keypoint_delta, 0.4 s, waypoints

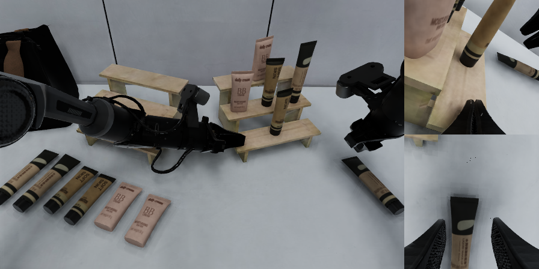R 310 351 372, 10 92 37, 90 -24 37, 39. L 78 385 406, 94 28 19, 31 -47 -83, 0. Camera 439, 1 68 74, 100 -1 0

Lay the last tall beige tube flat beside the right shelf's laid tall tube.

R490496489448431594438430593 L499507499500505498496510505
